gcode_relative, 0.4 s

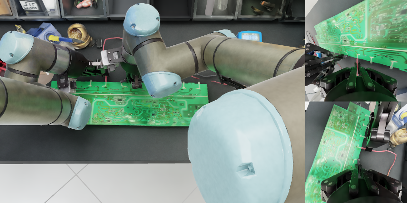R 485 60 49, 14 16 -98, 96 23 17, 7. L 508 142 44, 29 -54 -79, 13 84 -52, 6. Camera 0 -6 847, 45 0 -89, 0 -100 0

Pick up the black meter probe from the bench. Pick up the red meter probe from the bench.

T1 G91 G1 X8.0 Y-14.9 Z11.0 A-0.1 B0.2 C0.0 S0.3
T2 G91 G1 X3.6 Y-9.5 Z13.5 A1.2 B0.7 C-0.6 S0.1
